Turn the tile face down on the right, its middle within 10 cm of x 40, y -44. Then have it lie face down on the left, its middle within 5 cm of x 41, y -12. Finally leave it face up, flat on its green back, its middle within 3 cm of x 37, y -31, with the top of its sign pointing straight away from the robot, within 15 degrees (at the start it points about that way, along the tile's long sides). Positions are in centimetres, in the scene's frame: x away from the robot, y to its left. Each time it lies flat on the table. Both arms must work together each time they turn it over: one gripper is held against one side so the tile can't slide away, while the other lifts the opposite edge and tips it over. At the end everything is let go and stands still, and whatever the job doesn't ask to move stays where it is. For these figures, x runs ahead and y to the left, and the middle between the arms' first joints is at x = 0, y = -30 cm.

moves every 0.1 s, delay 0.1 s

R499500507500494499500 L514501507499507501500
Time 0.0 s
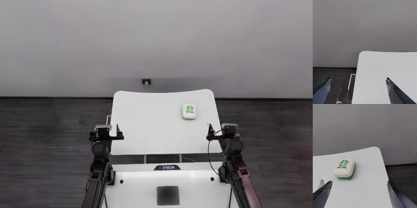C561 R577714342494530595598517501088 L432708340494521598600507505088

R498501513499488498500 L527502515498513502500
R495497514502487498500 L528496515500513501500
R494494515504486497493 L528493515502514501493
R496496516503485496493 L532494517502516501493
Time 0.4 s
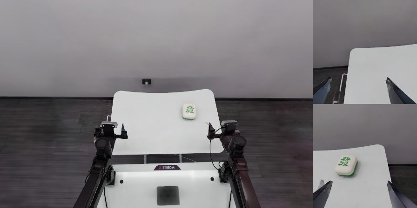C561 R577716346484534593598517511087 L439712345506528596599509491087

R496495514504486497500 L529494515503514501500
R496493515505486496495 L530493515503514501495
R497497516504485496495 L533496516502516501495
R497497514504487496500 L529496513502515501500
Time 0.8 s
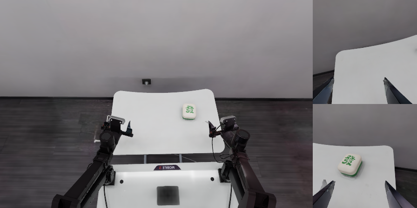C561 R576718350469535588595514527079 L450714350523531592596509473079

R497497513504486496500 L530496513503515501500
R498500515503485496500 L534499515502516501500
R497502512502487497500 L530499512502514501500
R497503511502486497493 L530498512502515500493
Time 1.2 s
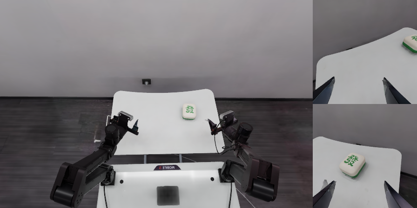C561 R575719355456536582590511543077 L461717355539535585589510455078

R497505512502485496493 L533502514500517501493
R497505510501487497500 L529501511501515501500
R496506509501487497495 L530502510501515501495
R496508510500485497495 L534505511500516501495
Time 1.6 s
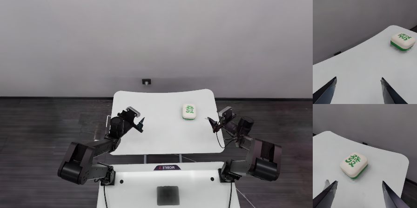C561 R574721361443537574581507559069 L473720361555538575578510438069

R497507508500487498500 L529504509500515501500
R496508507500486498495 L529504509500515501500
R496509508500485498500 L533507510499517501500
R496508506499487499500 L529508506499515501500
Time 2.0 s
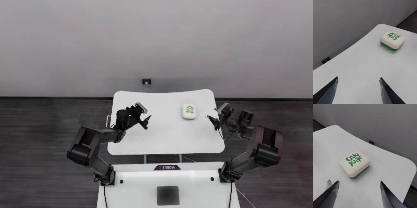C561 R574724365434539565571504570064 L483722366566539564567509426067

R495509505499486499500 L528508506499515502492
R494510507499485499500 L532509508498517502492
R494508504499487499500 L528508506498515501500
R493508504499486499493 L528510504498516501500
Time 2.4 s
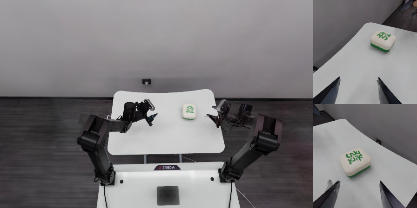C561 R574728370426543552558502582063 L495727371576543548550507414060

R493509506499485499493 L532510507498517502500
R494508503499487500500 L528508504498515502500
R493507502499487500495 L527509503498516501492
R492508504499485500495 L530512505497517501492
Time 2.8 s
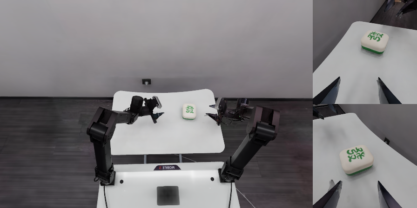C561 R573732373420546539544501590054 L505731375583546532534506406056

R492507503499487500500 L526510503497515501500
R492507501498487500500 L527510501497516501500
R492507503498487499500 L527509503498516501500
R492508501498488499500 L525510501497515501500
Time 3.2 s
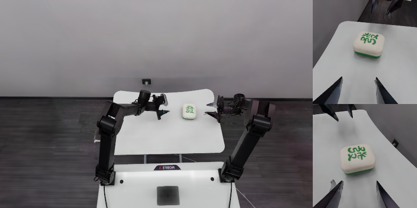C561 R571736377416548524527499596052 L516736379586549515516503401052

R495505497498493500500 L515505498498510500500
R495503497498494500492 L512503497498509500492
R495503499498494500492 L513502499499509500492
R494503498498494500500 L513503498498509500500
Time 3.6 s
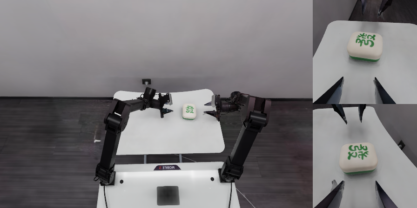C561 R569738378415549517518498598045 L521739381586550505505501400045

R494502497497495500500 L511502496498507499500
R496501497497496501500 L509501497498506499500
R496501497497497501500 L508499498499506499500
R496501496497497501500 L507499497499506499500
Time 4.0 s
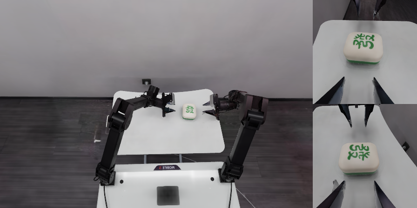C561 R568739379414550512513498599045 L524742381586551500500500400045

R496501497498497500500 L508499497499506498500
R496501497498497500500 L508499497498506498500
R497500497498498501500 L505498496499504499500
R498499497497499501500 L503496495499503499500
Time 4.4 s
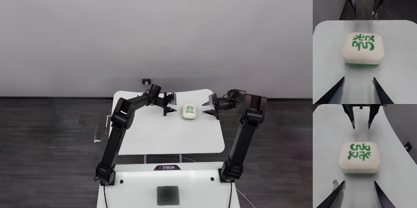C561 R567740379414551509509498600045 L526743382586552495495499400045

R499499496497499501500 L502495496
R499499496 L502495497
R498499496 L501495498
R498498496 L501495498
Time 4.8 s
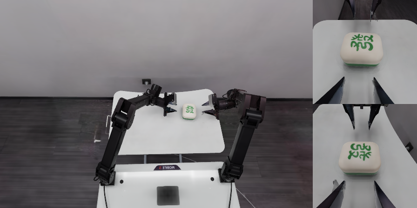C561 R567740379414551508509499600045 L527743382585552494494499400045

R499498497 L501496498
R499499498 L501497498
L500498499
hold
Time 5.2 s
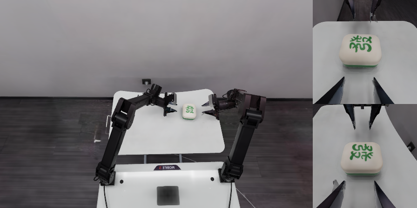C561 R567740378414551507508501600045 L527742381586551493493498400045

hold
R498509501 L505502500
R496519501 L510505501
R493525502501501501500 L513509501
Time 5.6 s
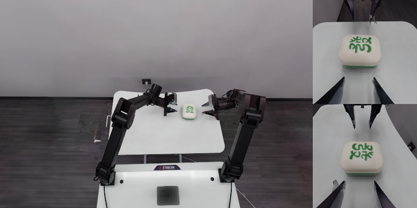C561 R567743378414551506508501600045 L528742381586550493492499400045

R492525503 L512513500
R490520505 L513512501
R488517504 L515511501
R484506505 L518508501
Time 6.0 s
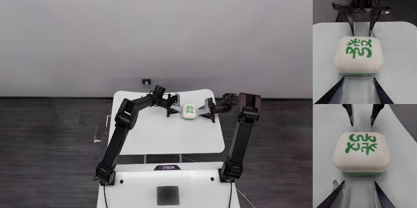C561 R563752378414551507508500600045 L534746380586550492491498400045

R481497505 L519505501
R485488505 L512507502
R492481505 L505510502
R489475504 L500510500
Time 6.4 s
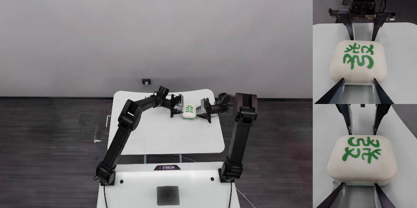C561 R559751378415552507509501600045 L538748381586550493493498400045

R484472503 L496509500
R477472503 L493510500
R473472503 L491511500
R473479503 L492512499
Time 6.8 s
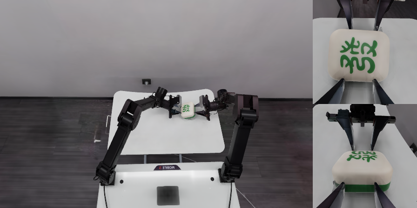C561 R553742379415552508509500600045 L534751381586551494494497400045

R475486503 L493512499
R480493504 L490510499
R482496504 L486507500
R482496504 L482504501
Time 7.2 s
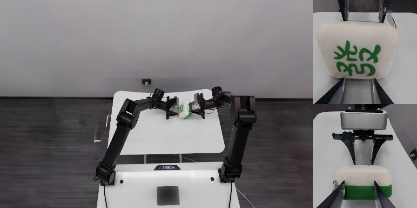C561 R544738379413549507508501600045 L530755381586551493493498400045

R483497504 L479500504
R485497505 L482493504
R487497505 L486489503
R495492504 L494488500
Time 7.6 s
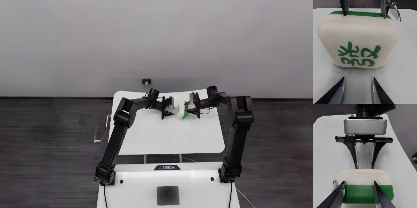C561 R537737379413549506508502600045 L523754382586550493493498400045

R502488504 L497489499
R515491502 L501493499
R525495501 L504496499
R526501499 L506500499
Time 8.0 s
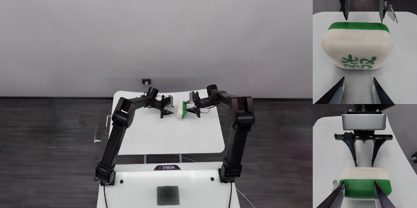C561 R540734380414550506509503600045 L522752382586550493493498400045

R521504499 L507501500
R512512499 L508503500
R505518500 L510506500
R496515502 L513506500
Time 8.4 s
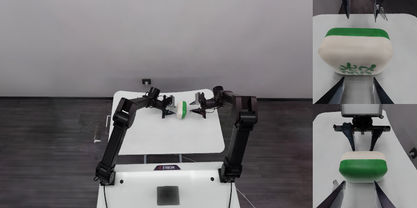C561 R547739379414551507510503600045 L526751381587549492492498400045

R488509504 L515505500
R482502505 L511505501
R479501505 L507506502
R478499505 L502506502
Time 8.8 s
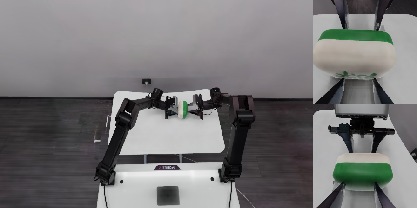C561 R543741380414550507509501600045 L529753381586551492493497400045

R477497504 L499505501
R478497503 L493505501
R481498503 L488504502502501497500
R484497503 L479501503501501497500
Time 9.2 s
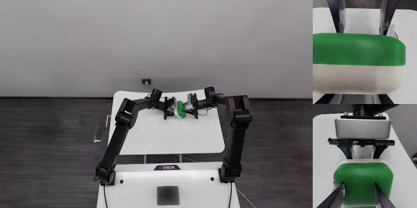C561 R535740380413549506508501600045 L527756381585552493494497400045

R488495504 L470500504
R493489505 L464496505
R498485505 L462494506
R500487505 L473494503
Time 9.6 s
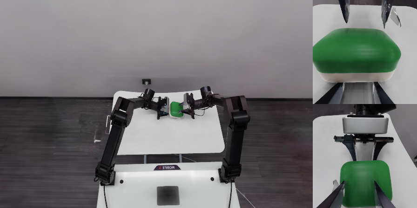C561 R530737380414550506508502600045 L513756383586550494494498400045

R509492503 L480489500
R516495502 L483485499
R519495502 L483484501
R511495502 L488491500
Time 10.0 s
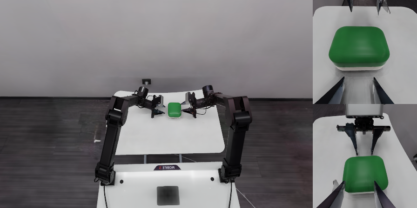C561 R535736380414551507510504599045 L506751383587550493493498400045

R508494501 L493492499
R508494501 L497489498
R510493502 L498487499
R509494502 L498489500
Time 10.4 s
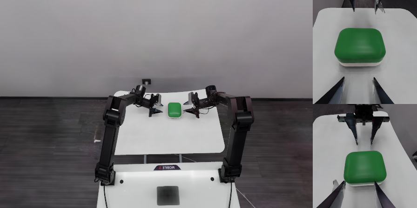C561 R538736379414551506509503599045 L504748383586550493493498400045

R507494502 L497491500
R506494502 L497491500
R506494502 L497490501
R506495502 L498490501
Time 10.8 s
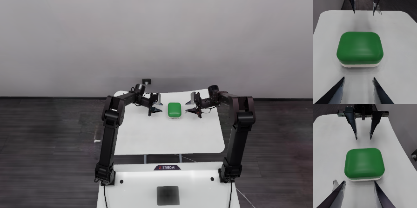C561 R541736379414551506509503600045 L503745383586550493493498400045

R504495502 L499494500
R501496502 L499497500
R500496503 L499498500
R500496503 L499498500
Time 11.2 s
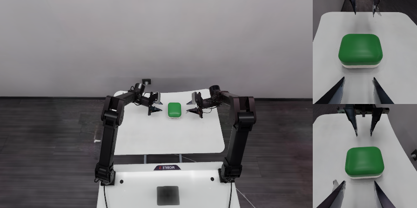C561 R542735379414551506509503600045 L503744383586550493493498400045

R500496503 L499498500
R500496502 L499498500
R500497502
R500497502
R500498502
hold
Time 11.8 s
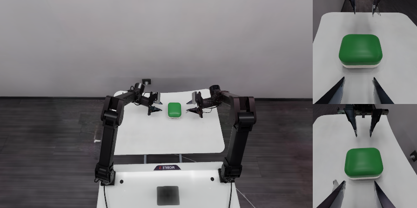C561 R542735380414550507509502600045 L503743383587550493493498400045

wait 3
R500513502 L489500498
R499525505500498500500 L478500497500499500500
R496535504 L472500497
R493535502499497500500 L472500496501499500500
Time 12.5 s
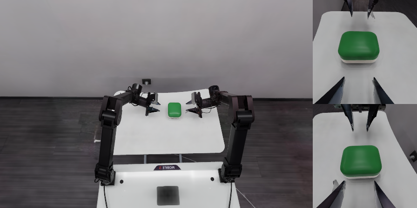C561 R542740381414550507508501600045 L498743382587549494494498400045

R490534502 L473499494501499500500
R487533501500497500500 L474499494
R482522500 L473500495500499500500
R478512499 L472500495
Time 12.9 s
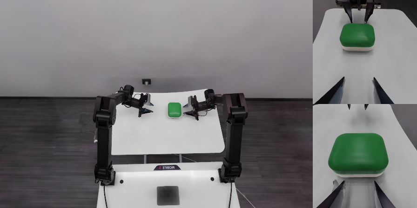C561 R537752382413550504504500600045 L486742380587549496496498400045

R472506497 L473500495
R467505494498500499500 L473500494500499500500
R464504494 L475500493
R463502496 L476500494
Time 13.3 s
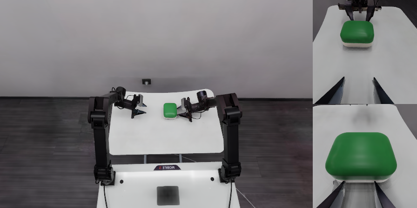C561 R526753380413549502503501600045 L476742378587550497498499400045

R475502499500501498500 L483500495
R475502499 L483500495499500500500
R470503498500501498500 L480500495
R474503498 L484500496
